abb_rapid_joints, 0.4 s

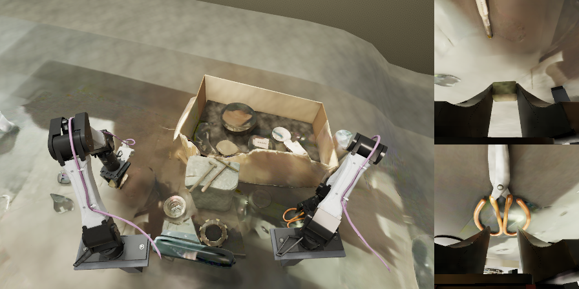R joints -38 156 43 22 -4 33, 165 -401 -2, 3 7 -100, -94 -32 -5, 43. L joints 14 136 68 -23 0 40, 310 414 117, -2 0 -100, -43 -90 1, 35. Camera -197 -6 1133, 56 -3 -83, -5 -100 0
T_ROB_R: MoveAbsJ [-38.4,156.1,42.9,22.2,-4.0,32.6], vmax, fine, tool0;
T_ROB_R: g_MoveTo 43.5;
T_ROB_L: MoveAbsJ [14.2,135.8,67.8,-22.8,-0.4,40.0], vmax, fine, tool0;
T_ROB_L: g_MoveTo 35.4;

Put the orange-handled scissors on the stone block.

T_ROB_R: MoveAbsJ [-37.6,163.6,48.4,24.8,-4.1,32.8], vmax, fine, tool0;
T_ROB_R: g_MoveTo 42.4;
T_ROB_L: MoveAbsJ [0.2,124.3,73.8,-33.4,3.2,30.8], vmax, fine, tool0;
T_ROB_L: g_MoveTo 0.0;
